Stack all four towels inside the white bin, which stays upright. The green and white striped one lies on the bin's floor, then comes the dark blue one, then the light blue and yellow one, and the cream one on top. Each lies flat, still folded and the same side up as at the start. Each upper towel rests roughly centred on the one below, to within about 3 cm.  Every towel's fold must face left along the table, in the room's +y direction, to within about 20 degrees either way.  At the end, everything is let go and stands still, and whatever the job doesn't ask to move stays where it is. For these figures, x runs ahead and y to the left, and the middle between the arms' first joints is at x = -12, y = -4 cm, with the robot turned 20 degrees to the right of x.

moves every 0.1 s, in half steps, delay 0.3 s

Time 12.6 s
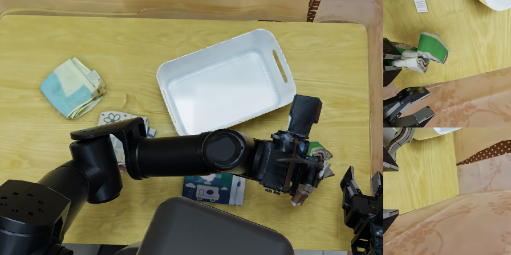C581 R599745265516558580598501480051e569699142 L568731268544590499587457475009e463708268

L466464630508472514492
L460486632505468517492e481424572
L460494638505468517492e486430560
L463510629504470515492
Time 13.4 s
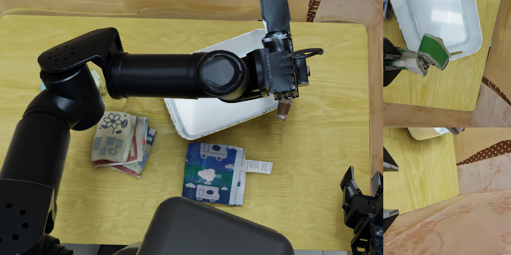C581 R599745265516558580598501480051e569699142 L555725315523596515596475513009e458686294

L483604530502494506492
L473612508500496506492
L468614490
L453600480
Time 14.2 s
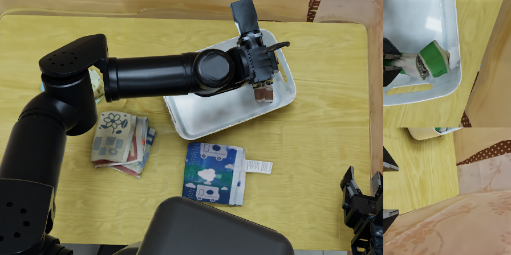C581 R599745265516558580598501480051e569699142 L543760326516597519595479523009e452690291

L413562472498500507492
L424560473497502505492
L431556476497500505492
L444546478
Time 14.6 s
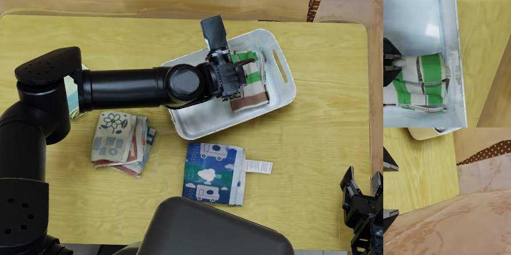C581 R599745265516558580598501480051e569699142 L526772321513597518596483523009e441694288

L455538481497500505492
L470526488
L481518491e490510486
L488512493e492510488
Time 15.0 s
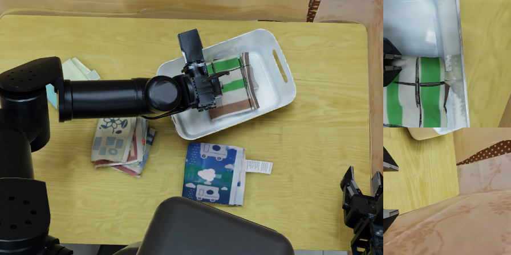C581 R599745265516558580598501480051e569699142 L515782317510598517596486523009e434695285

L492508494
L495504497
L495502497
L495502497
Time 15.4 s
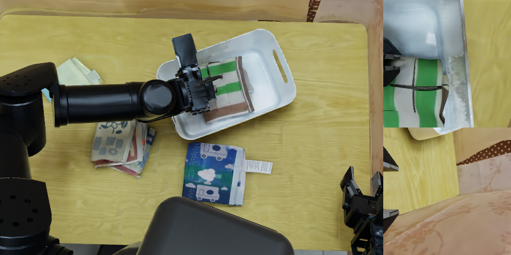C581 R599745265516558580598501480051e569699142 L513783317510598517596486523009e432696283

L498502499
hold
hold
hold
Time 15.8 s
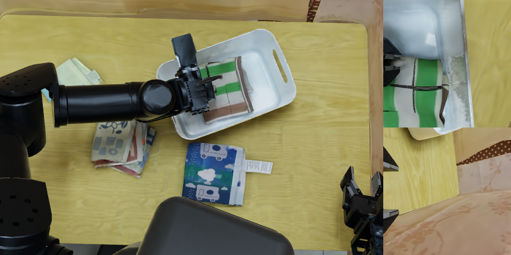C581 R599745265516558580598501480051e569699142 L513784317510598517596486523009e431696283

hold
L500488500500500500522
L500474500500500500522
L502440499499500498518
L507412504501500498506
L507390504503502497500
L507382496503504495500
L500400469502508493500
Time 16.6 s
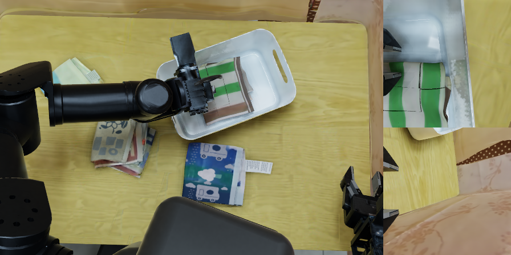C581 R599745265516558580598501480051e569699142 L511775315508599515597489523029e428694284

L494422448502512493500
L483456411502520493500
L478474390502524493500
L474494377498524494500
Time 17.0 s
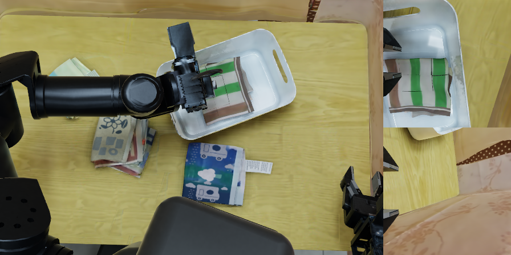C581 R599745265516558580598501480051e569699142 L510756309511598515597487518030e421689284

L474500378498524494500
L477524388498522494500
L480546398499520496500
L481564418498514499500
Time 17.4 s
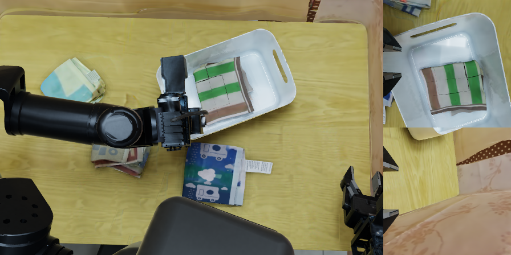C581 R599745265516558580598501480051e569699142 L505753288517597515598483501030e412688279

L486570433495512497500
L491556459498508499500
L494538472e498516478
L503514487e498512486
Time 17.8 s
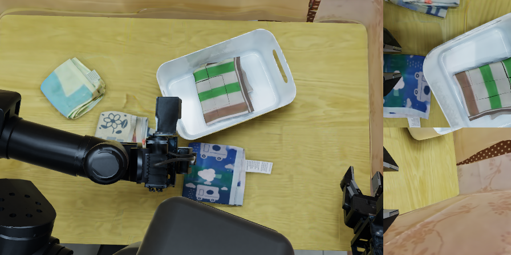C581 R599745265516558580598501480051e569699142 L502765272521597512598480491030e407690273

L503504495
L507496502
L507496502
L507496502
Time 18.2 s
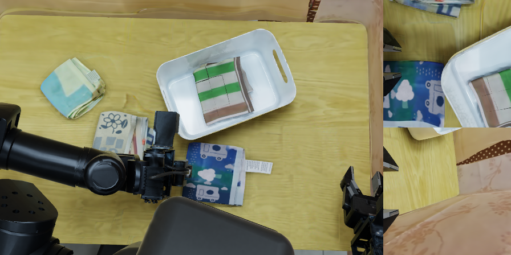C581 R599745265516558580598501480051e569699142 L500770268520597511598481489030e407692270

L507496502
L504496501
L502498501
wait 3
L504508501
L507520502
L512546507
L515562508
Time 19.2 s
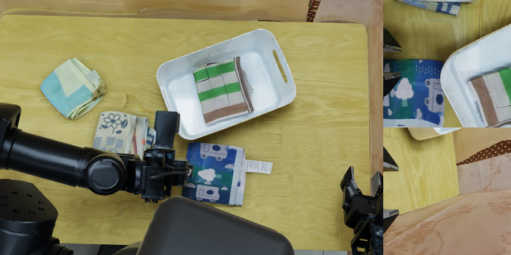C581 R599745265516558580598501480051e569699142 L501770268521597511597480489030e408693270

L510560506
L507550502
L502534499
L501522498
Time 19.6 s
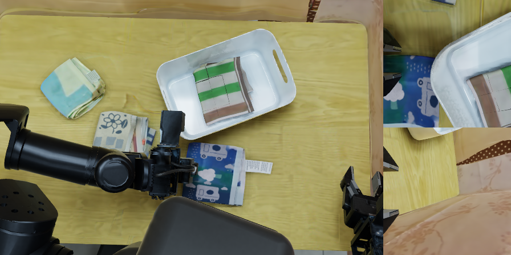C581 R599745265516558580598501480051e569699142 L504779270522597512597479489030e411696270

L499514498
L499512496
L499510496
L499508496
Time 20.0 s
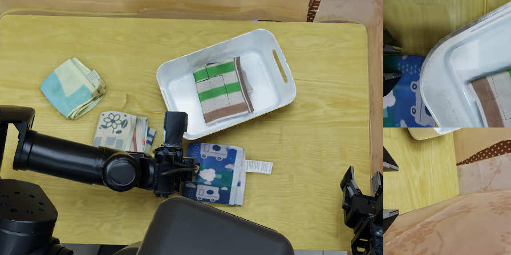C581 R599745265516558580598501480051e569699142 L505784271522597512597480490030e414698270

L499508496
L497508497
L497508497
L495508497
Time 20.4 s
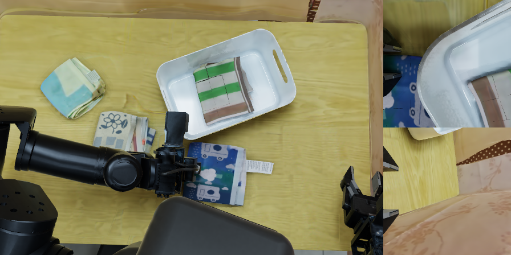C581 R599745265516558580598501480051e569699142 L506785271522597512597479490030e414698270

L495508497500502500471
L495510497500502500471
L491510496499500504480e499506490
L490508494499500504492
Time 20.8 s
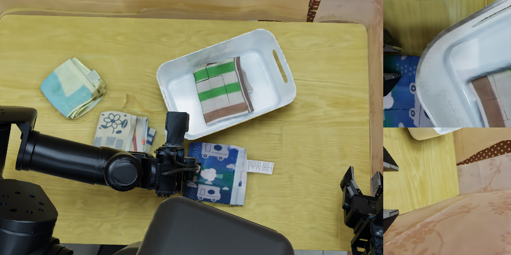C581 R599745265516558580598501480051e569699142 L507785271523597512597478489021e415699270

L493508496499500502492
L493508496499500502492
L496496495
L501484496
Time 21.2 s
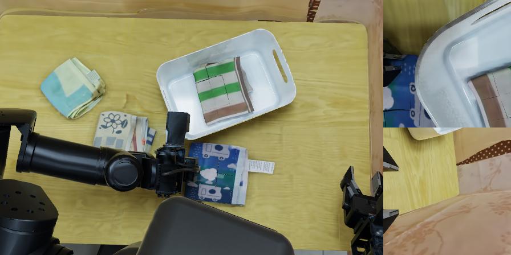C581 R599745265516558580598501480051e569699142 L506785271523597512597479489010e415699269

L517456493
L534432495
L557422496
L569424495
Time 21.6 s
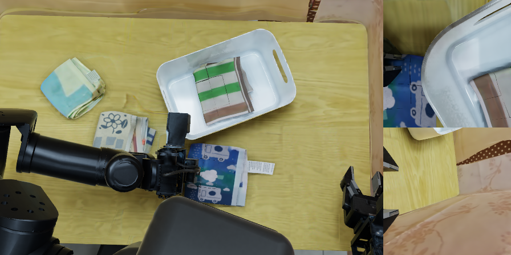C581 R599745265516558580598501480051e569699142 L507782270520597511598481489010e416700269

L576424495
L576424495
L569418495
L565416494
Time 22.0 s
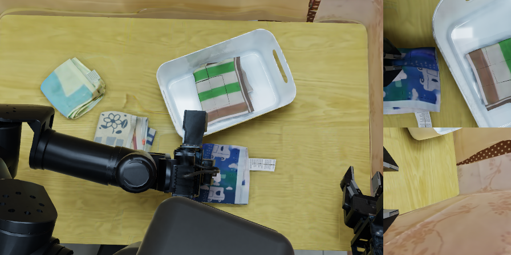C581 R599745265516558580598501480051e569699142 L518767268520597511598481489010e423702272

L549412499
L535410500
L519430503
L508450508506504498492
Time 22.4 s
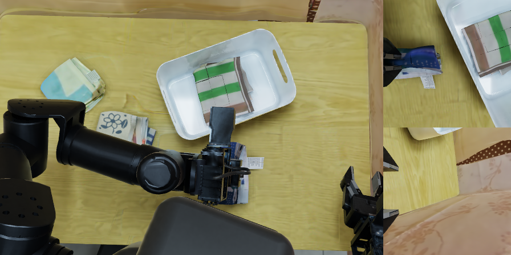C581 R599745265516558580598501480051e569699142 L530751267520597511598481489010e433702277

L501478502
L501496502e507482519
L498508501e505488511
L501508502
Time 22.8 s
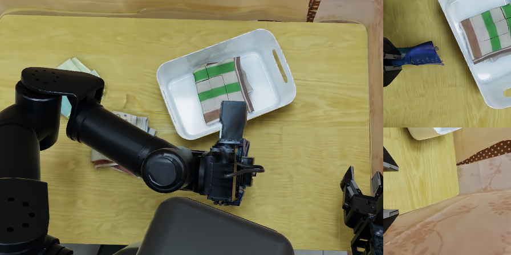C581 R599745265516558580598501480051e569699142 L533740267522597512597479489009e439695286

L500500500
L500500500
hold
hold
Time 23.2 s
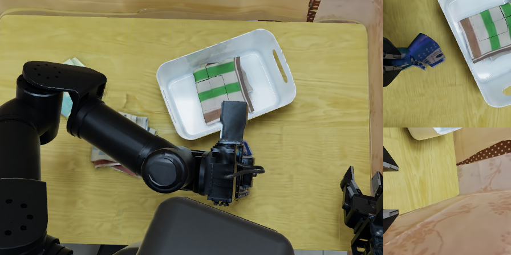C581 R599745265516558580598501480051e569699142 L533741267522597512597479489009e440693288

hold
hold
hold
hold
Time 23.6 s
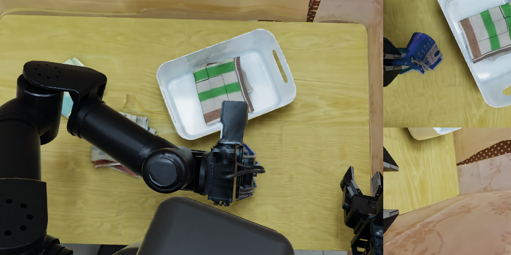C581 R599745265516558580598501480051e569699142 L533741267522597512597479489009e440693288

hold
hold
hold
hold
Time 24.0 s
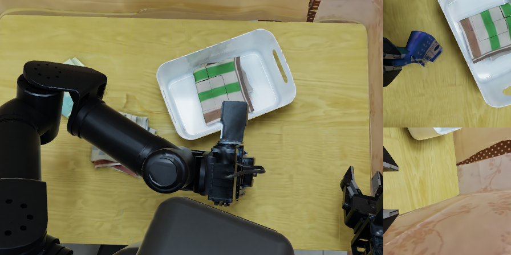C581 R599745265516558580598501480051e569699142 L533741267522597512597479489009e440693288

hold
hold
hold
hold
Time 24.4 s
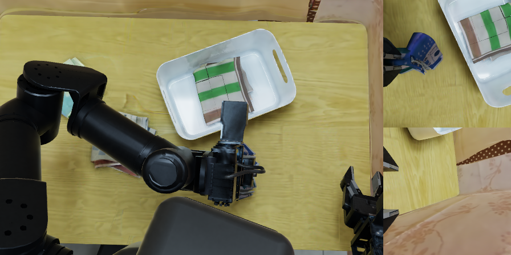C581 R599745265516558580598501480051e569699142 L533741267522597512597479489009e440693288

hold
hold
hold
hold
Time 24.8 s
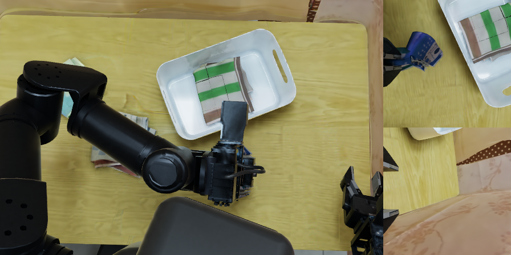C581 R599745265516558580598501480051e569699142 L533741267522597512597479489009e440693288

hold
hold
hold
hold
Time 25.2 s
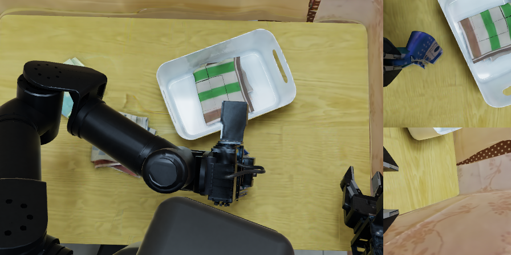C581 R599745265516558580598501480051e569699142 L533741267522597512597479489009e440693288

hold
hold
hold
hold
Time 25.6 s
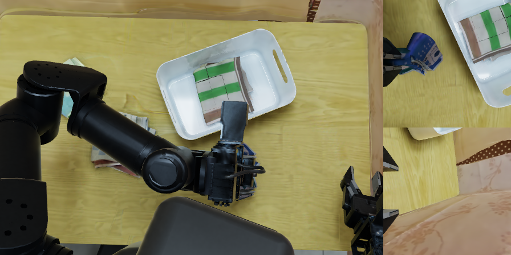C581 R599745265516558580598501480051e569699142 L533741267522597512597479489009e440693288

hold
hold
hold
hold
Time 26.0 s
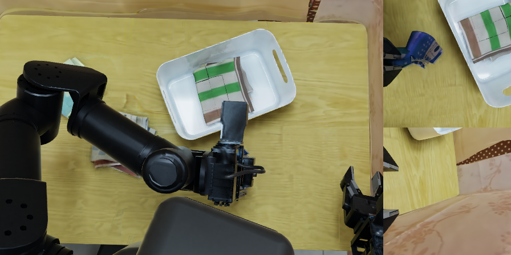C581 R599745265516558580598501480051e569699142 L533741267522597512597479489009e440693288

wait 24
L500490500
L500480500
L502456499
L502438501e525432553
L505418511
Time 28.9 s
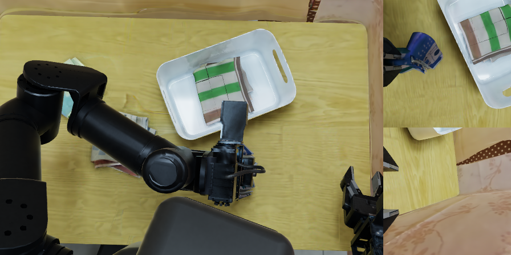C581 R599745265516558580598501480051e569699142 L532740267521597511597480489009e441690290

L507406519
L513408538503496497492e519410547
L518416555505492496492e510420535
L525438582505488496492
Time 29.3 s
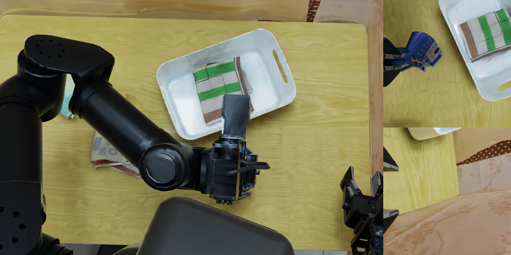C581 R599745265516558580598501480051e569699142 L533726268521597510598480490009e445679298

L528458600503484497492
L530480620501480498492
L532492630501478498492e497460511
L530500637502476499492e507460510
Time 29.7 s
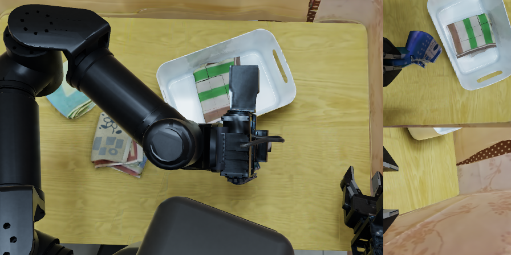C581 R599745265516558580598501480051e569699142 L536714282520597513598480497009e447666304

L529500639504478501492
L528516623502482499492
L528526608499482498492
L521550583500486500492
